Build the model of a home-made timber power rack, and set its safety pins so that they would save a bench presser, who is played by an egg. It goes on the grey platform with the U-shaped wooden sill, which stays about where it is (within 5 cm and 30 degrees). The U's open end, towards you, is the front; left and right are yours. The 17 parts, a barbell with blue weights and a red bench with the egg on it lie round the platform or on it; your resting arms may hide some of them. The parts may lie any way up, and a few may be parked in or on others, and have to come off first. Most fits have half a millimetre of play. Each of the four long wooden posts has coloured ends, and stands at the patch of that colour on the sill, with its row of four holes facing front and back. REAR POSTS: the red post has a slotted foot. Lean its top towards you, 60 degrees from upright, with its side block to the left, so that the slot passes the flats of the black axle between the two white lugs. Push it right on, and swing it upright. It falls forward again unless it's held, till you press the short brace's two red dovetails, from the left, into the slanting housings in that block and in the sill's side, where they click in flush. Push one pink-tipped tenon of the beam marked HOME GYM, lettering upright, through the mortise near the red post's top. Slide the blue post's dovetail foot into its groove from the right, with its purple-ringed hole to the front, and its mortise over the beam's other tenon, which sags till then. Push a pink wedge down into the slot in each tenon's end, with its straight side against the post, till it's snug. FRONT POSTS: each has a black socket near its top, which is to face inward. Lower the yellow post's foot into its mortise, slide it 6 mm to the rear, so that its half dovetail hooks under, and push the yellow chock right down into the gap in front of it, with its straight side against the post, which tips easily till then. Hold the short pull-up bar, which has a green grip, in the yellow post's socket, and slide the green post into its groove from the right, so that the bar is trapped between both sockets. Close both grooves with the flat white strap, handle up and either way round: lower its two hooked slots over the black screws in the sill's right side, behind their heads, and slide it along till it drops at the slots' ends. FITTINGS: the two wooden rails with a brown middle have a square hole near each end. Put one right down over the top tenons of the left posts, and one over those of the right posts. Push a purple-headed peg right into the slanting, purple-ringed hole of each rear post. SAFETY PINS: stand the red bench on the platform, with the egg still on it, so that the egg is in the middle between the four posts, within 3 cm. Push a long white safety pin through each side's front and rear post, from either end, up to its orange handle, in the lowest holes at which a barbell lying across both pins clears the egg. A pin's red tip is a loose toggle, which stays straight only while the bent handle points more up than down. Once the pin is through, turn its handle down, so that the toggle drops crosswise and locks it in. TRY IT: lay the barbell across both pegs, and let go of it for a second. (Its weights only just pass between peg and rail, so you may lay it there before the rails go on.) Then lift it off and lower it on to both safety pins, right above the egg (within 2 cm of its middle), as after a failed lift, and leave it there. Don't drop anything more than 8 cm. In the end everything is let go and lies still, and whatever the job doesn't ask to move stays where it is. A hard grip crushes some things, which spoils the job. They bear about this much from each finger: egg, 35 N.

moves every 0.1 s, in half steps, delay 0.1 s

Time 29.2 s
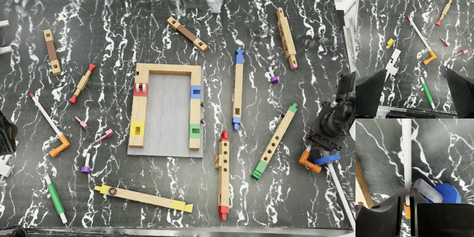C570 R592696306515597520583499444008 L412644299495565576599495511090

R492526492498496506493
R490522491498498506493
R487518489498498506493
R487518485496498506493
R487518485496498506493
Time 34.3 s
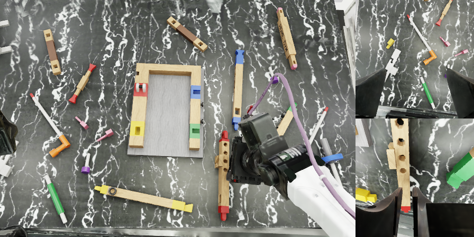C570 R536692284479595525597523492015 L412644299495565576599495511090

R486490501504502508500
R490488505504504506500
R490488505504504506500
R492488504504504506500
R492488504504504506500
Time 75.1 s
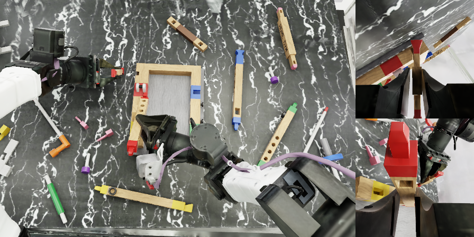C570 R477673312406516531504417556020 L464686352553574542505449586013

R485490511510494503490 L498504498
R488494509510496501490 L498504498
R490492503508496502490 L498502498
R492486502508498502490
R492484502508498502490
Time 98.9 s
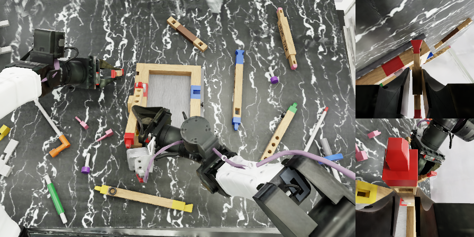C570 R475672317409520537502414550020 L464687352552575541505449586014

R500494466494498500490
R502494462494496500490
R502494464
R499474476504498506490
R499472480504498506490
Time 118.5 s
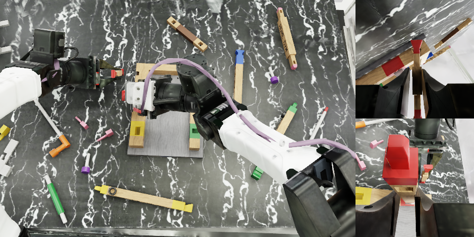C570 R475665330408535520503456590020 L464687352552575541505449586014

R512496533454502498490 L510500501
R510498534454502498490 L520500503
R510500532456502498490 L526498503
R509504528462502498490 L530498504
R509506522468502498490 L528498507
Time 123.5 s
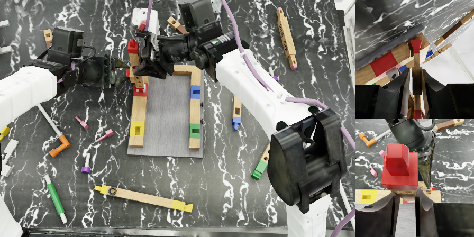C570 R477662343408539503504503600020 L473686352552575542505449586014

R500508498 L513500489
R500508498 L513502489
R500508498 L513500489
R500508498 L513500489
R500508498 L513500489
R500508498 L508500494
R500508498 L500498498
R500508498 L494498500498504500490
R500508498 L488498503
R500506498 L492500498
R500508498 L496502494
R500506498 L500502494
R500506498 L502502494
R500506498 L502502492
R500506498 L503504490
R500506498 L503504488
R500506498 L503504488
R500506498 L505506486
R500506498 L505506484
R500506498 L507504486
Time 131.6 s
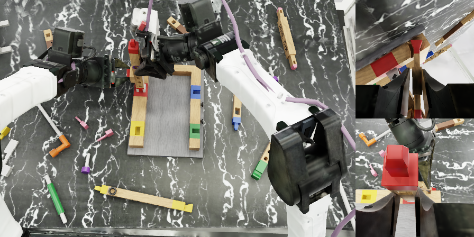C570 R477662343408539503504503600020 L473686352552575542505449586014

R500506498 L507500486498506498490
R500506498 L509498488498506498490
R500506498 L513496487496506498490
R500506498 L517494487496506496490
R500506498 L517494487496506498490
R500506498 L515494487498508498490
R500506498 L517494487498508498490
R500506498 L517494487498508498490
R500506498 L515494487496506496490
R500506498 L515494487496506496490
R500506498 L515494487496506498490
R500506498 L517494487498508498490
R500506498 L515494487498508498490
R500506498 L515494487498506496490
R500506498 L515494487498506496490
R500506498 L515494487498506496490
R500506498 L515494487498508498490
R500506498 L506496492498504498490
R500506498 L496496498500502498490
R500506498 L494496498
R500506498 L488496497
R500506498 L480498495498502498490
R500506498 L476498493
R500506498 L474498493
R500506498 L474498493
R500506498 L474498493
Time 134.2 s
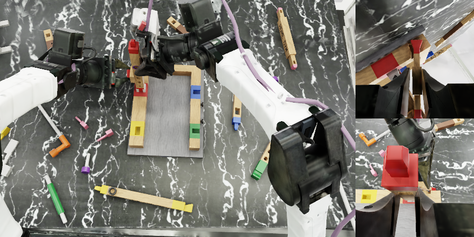C570 R477662343408539503504503600020 L473687352552575542505448585014

R500506498 L478498493
R500506498 L482498493
R500506498 L488498497496500500490
R500506498 L492500502
R500506498 L490500505
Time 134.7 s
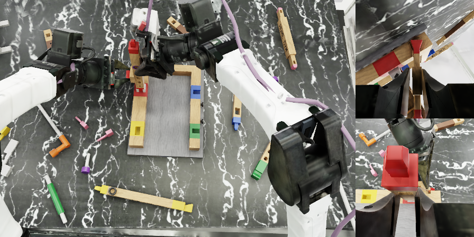C570 R477662343408539503504503600020 L473687351554574540506449586014

R500506498 L486498509500494502490
R500506498 L486498509500494502490
R500506498 L486498507
R500506498 L486498507
R500506498 L486500507
R500506498 L486500507
R500506498 L488498507
R500506498 L488500507
R500506498 L488500507
R500506498 L488498507
R500506498 L490500506
R500506498 L492498504
R500506498 L494498504
R500506498 L496496504
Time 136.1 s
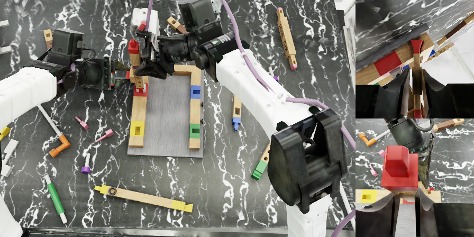C570 R477662343408539503504503600020 L473687351553575540506450587014

R500506498 L496496504
R498506498 L496496504
R498506498 L498496504
R500506498 L498496502
R500506498 L500496502
R500506498 L500496502
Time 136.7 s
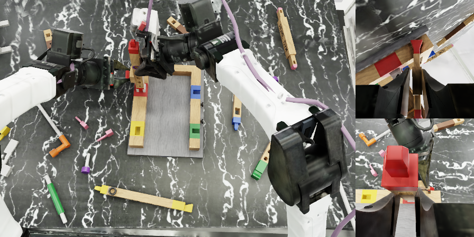C570 R477662343408539503504503600020 L472687351552575540505450586014

R500506498 L500496502
R500506498 L502496502
R500506498 L502496502
R500506498 L502496500
R500506498 L502496500
R500506498
R500506498
R500506498
R500506498
R500506498 L506502498
R500506498 L508502498500502500490
R498506498 L510502495
R500506498 L508500496500504500490
R500506498 L510500495
R500506498 L510500495
R500506498 L512502495
R500506498 L512500495
R500506498 L512500497
R500506498 L512500497500500500490
R500506498 L516498497
R500506498 L518498495500502498490
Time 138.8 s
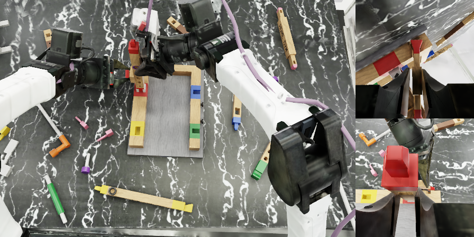C570 R477662343408539503504503600020 L473687351552575540506450586014

R498506498 L512498497
R500506498 L508498500
R500506498 L508498500
R500506498 L506496500
R500506498 L508496500
R500506498 L508498500
R500506498 L506498500
R500506498 L506498500
R500506498 L506498500
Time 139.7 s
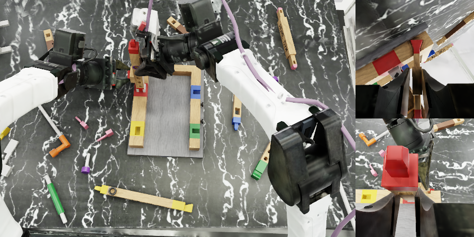C570 R477662343408539503504503600020 L474686351552575540505450586014

R500506498 L506498500
R500506498 L506498500
R500506498 L506498500
R500506498 L506498500
R496504496 L510496497500506498490
R492502494502498498490 L512496495500512498490
R490502491 L518494495500512496490
R488504491 L524492493500512494490
R486502491502496500490 L526492493500512492490
R487504489 L526492493500512492490
R488504491 L526492493500510492490
R488504491 L526492493500510492490
R490504491 L526492493500510492490
R490504491 L526492493500512492490
R490504491 L526492493500512492490
R490504491 L524492493500510492490
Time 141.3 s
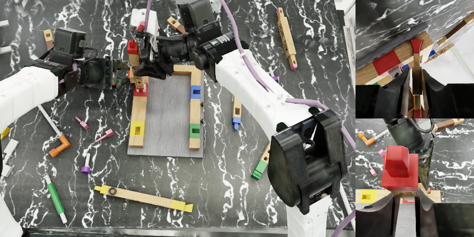C570 R477662343408540503505502600020 L474686351552576540507450586014

R490504491 L524492493500510492490
R490504491 L520492493500508492490
R488504491 L516492493500506492490
R488504491 L514492493500506492490
R490504491 L514492493500506494490
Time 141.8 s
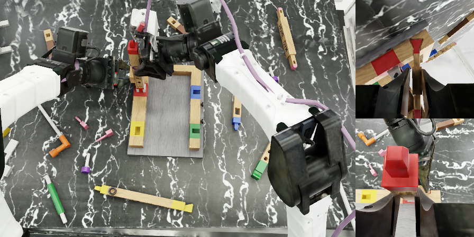C570 R477662343408540503505502600020 L475687351553575539508450586013

R490504493 L512492493500506494490
R490504493 L512492493500506494490
R490504491 L512492493500506494490
R490504491 L512492493500506494490
R488504491 L512492493500506494490
R488504491 L512492493500506494490
R490504491 L512492493500506494490
R490504493 L512492493500506494490
R490504493 L512492493500502498490
R490504491 L512490493500500502490
R490504491 L510490495500506494490
R488504491 L508492496499510484490
R488504491 L508494496499510484490
R488504491 L510494495499510486490
R490504493 L510494495502502498490
R490504493 L512492493503496510490
R490504493 L510492495503496510490
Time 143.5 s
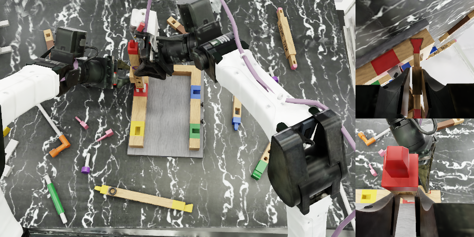C570 R477662343408540503505502600020 L475687351556574537508450586013

R488504491 L510492495501496510490
R490504491 L508490498502500500490
R490504491 L506492498502506492490
R490504493 L508492496502506492490
R488504491 L508492496502506492490
R488504491 L510492494502504496490
R488504491 L512492493502502500490
R490504491 L512492493
R490504493 L512492493
R490504491 L512492493
R488504491 L512492493
R488504491 L512492493
R488504491 L512492493
R490504491 L512492493
R490504491 L512492493
R490504491 L512492493
R488504491 L512492493
R488504491 L512492493
R488504491 L512492493
R490504493 L512492493
R490504493 L506496498500500500514
R490504493 L500500500500500500511
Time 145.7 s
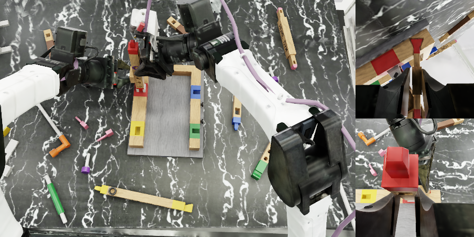C570 R477662343409540503505502600020 L476686351557573537509450586019

R488504491 L502500500500500500510
R488504491 L486514501498496506500
R490504493 L486514499496496506500
R490504495 L484514499496494506500
R490504495 L472510499496494506500
R490502495 L458508500496494506500
R490502495 L446502497496494506500
R490502495 L436498495496494506500
R490502495 L422494494498494508500
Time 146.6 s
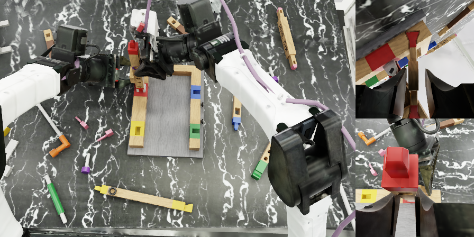C570 R477662343409540503505502600020 L477683350562570535509449586024

R490502495 L410494495499490512500
R490504495 L413478486506492506500
R490502495 L417466478514492501500
R490502495 L434458469524494495500
R490504495 L456456464530496492500
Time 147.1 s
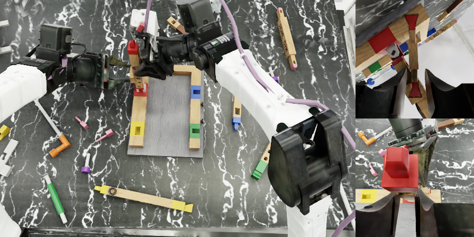C570 R477662343409540503505502600020 L473675346570563534509444583024

R490504495 L463480480524492499500
R490502495 L462500498514488505500
R490502495 L460512510508486510500
R490502495 L461516512505486512500
R490504495 L459518512503484512500
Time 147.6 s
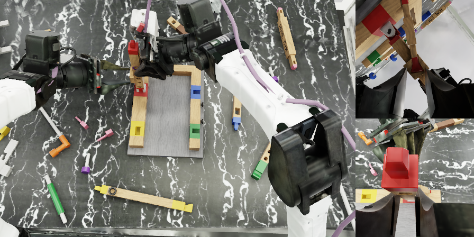C570 R477662342409540503505502600020 L473670342574555538507437577024

R490502495 L459518512503484512500
R490504495 L461520512501484512500
R490502495 L465520512501486512500
R490502495 L469520514501486512500
R490504495 L479520511499488512500
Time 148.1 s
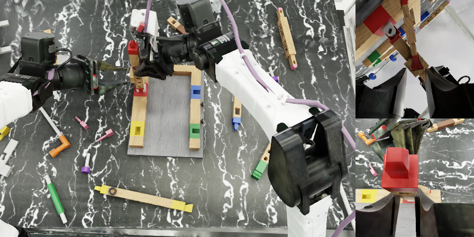C570 R477662342409540503505502600020 L470670342573555540506436576024

R490502495 L486516509499492510500
R490502495 L492510506498494508500
R490502495 L496506504498496504500
R490502495 L498504502
R490502495
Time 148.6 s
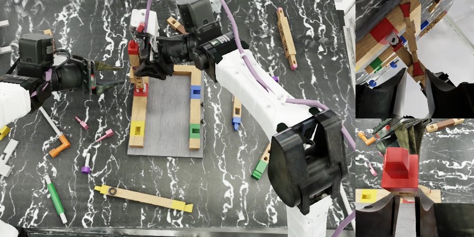C570 R477662342409540503505502600020 L468672343569558544506435576024

R490502495
R490502495
R490502495
R490502495 L504498500
R490502495 L504496500
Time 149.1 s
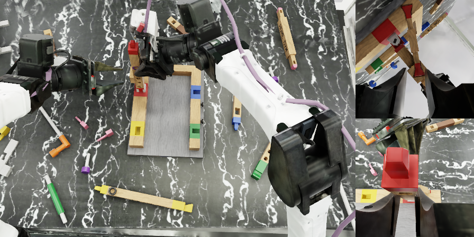C570 R477662342409541503505502600020 L468673343569559543506436577024

R490502495 L502496500
R490504495
R490504495
R490502495 L504496500
R490502495 L502496500500502500476
R490502495 L502496500500502500476
R490502495 L500496502500500500485
R490502495 L502496502
R490504495 L502496502
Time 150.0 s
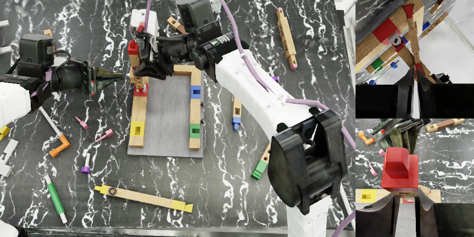C570 R477662342409541503505502600020 L468673343569559543506437577000

R490502495 L500496502
R490502495 L510498503
R490502495 L520500505502498500500
R490504495 L520500505
R490502495 L526502503
R490502495 L522502507
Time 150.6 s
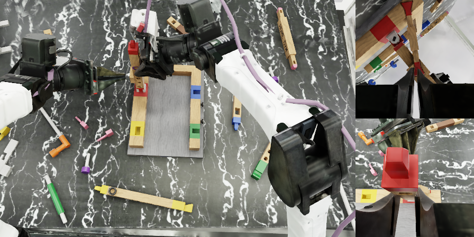C570 R477662342409541503505502600020 L470672342569559542506437578000

R490502495 L518504509504496502500
R490502495 L516502507
R490502495 L518500505504498502500
R490502495 L518500503504500500500
R490502495 L516500503
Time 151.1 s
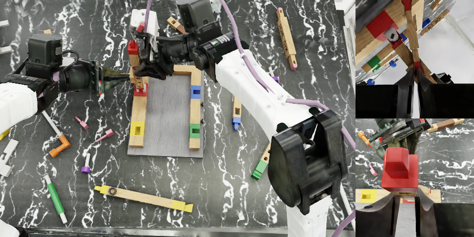C570 R477662342409541503505502600020 L473672342569559542506438578000

R490502495 L516500503
R490502495 L516500503
R490502495 L516500503
R490502495 L516500503
R490502495 L514500503
R490502495 L514500501
R490502495 L514498499
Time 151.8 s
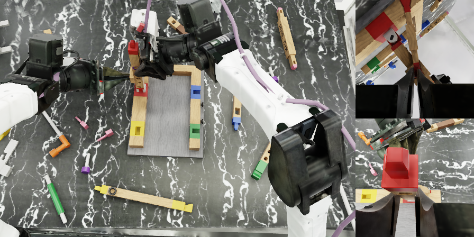C570 R477662342409541503505502600020 L473672343568559543505437578000

R490502495 L514498499
R490502495 L514498497
R490502495 L514498497
R490502495 L514498497
R490502495 L514498497
R490502495 L514498497
R490502495 L514498497502504498500
R494502496500498500514 L496500500502502498500
R500500500500500500511 L478500503500500500500
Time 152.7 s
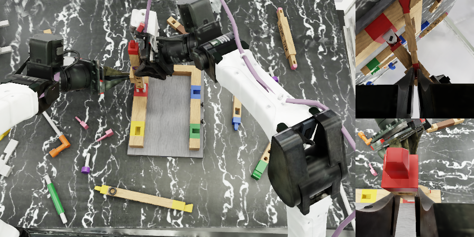C570 R478665342410544505507504600025 L473672343568559544505437577000

R498498500500498502510 L460502504
R482466503507492512500 L442502505
R472444505513488519500 L422488500504498506500
R468436506515488523500 L406474499506494510500
R466432508517488525500 L407454487511488517500
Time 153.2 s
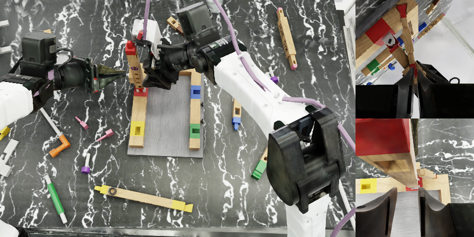C570 R481671341414551505511508599031 L466671345566558547504435576000

R464432506515486525500 L417436474515486523500
R466432506515486525500 L430446471513486525500
R468434504513486523500 L424462466510482530500
R470438504513488521500 L418484462504478532500
R474444503511490519500 L418504464496476530500
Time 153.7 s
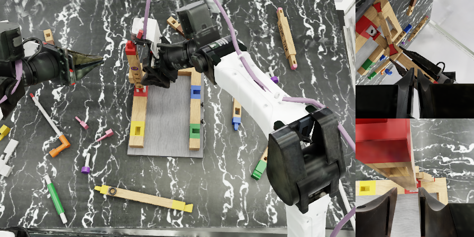C570 R479668342412547505508505600031 L457652343558554561506422563000

R492456500509492514500 L414502456498474532500
R512466497504496508500 L411498450498472534500
R520472497 L415508452496474532500
R528472497 L411506446498474532500
R538470496 L409510445498472534500
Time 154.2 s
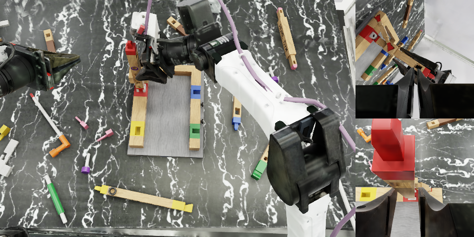C570 R478664343409541503505504600031 L448641337542553574509417555000

R540468494 L413520446494474532500
R544472490 L413518440494472532500
R545480486 L411518436494470534500
R545490482 L413526438492472532500
R562506495496506494500 L430538454487478527500
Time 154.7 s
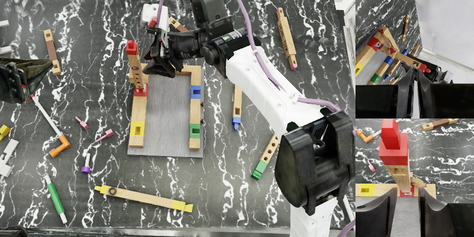C570 R483659344408539505506500600031 L437632328524550584513413548000

R579522508494512490500 L449552473481484519500
R568526505492512490500 L463568488477490513500
R569536519491518488500 L468568492477492511500
R567544525491524486500 L470560492480492509500
R574552536491530484500 L472556491480492509500
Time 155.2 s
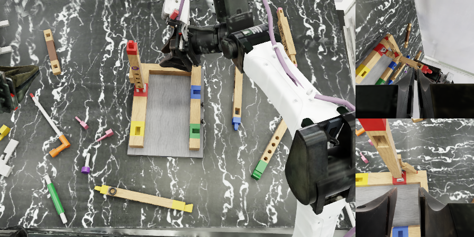C570 R493660349409540511512501599031 L433632325518551584516414549000

R562546529491528486500 L476550491482494507500
R568548541493532486500 L486534495488496505500
R570554544491536486500 L492516496
R577558550491540484500
R587564556491544484500 L500496500
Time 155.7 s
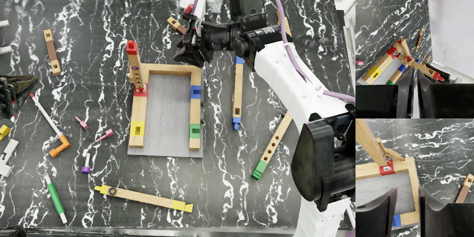C570 R503663357413543524527501596031 L430640324514558580517419556000

R593568557489546485500 L500494502
R591574553489546485500 L502494502
R595576551487546487500 L502494502
R597582549487548487500 L502494502
R594586545485546489500 L502494502
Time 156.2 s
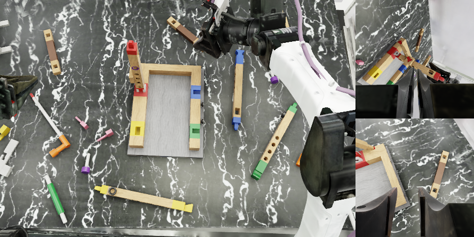C570 R519667368423546544550500587031 L430640324514558580517419556000

R600586543485548489500 L502494502
R602582541488548491500 L502494502
R600578537488546491500 L500494502
R604576535488548491500 L500494502
R606574535488548491500 L500496502
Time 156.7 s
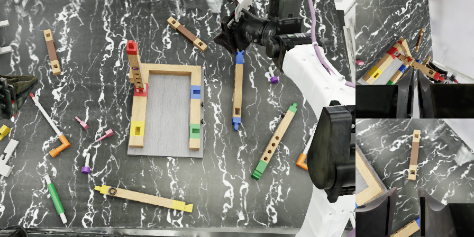C570 R534672376435548560568500573031 L430640324514558580517419556000

R603574527488548493500 L500496502
R607576525488548493500 L500496502
R611576520490550495500
R607572519490548495500
R609572514490548495500
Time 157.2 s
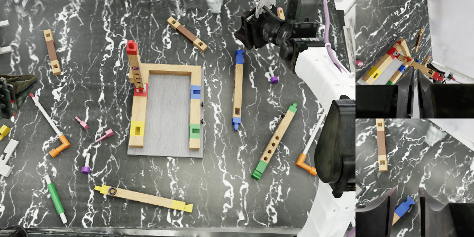C570 R549676381449549571582501558031 L430639324514558581517419555000

R611568514492548494500
R607566509492546494500
R602566505490544497500
R594564501490542497500
R586562498492538496500
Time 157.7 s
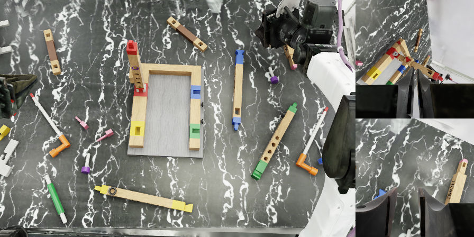C570 R564679384465548580592501540031 L430639324514557581517418555000

R578562494492536496500
R574560492492532496500
R566558491490530497500
R562556491490528497500
R558558489490526497500
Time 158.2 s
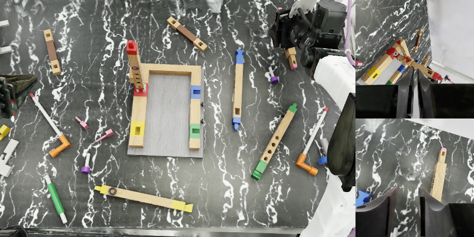C570 R573681385475547584596501528031 L430639324514557581517418555000

R555560487490526497500
R557562487490526497500
R557562485490526497500
R555560487490524497500
R551558485490524497500
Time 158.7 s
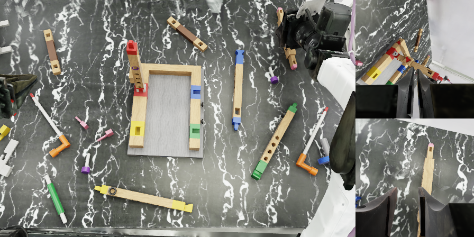C570 R579683386481547586598502520031 L430639324514557581517418555000

R547558486490522497500
R543560488490520497500
R542562490490520497500
R542564490490520497500
R538560490490518497500
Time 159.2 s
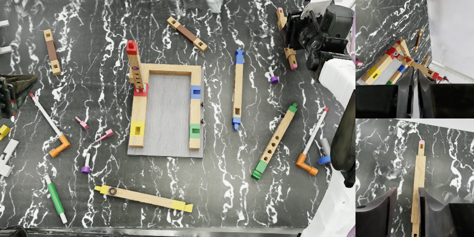C570 R582685386485547587599502516031 L430639324514558581517418555000

R534548490492516494500
R532540490494514494500
R530536490494514494500
R527538489494514494500
R527540489492514494500
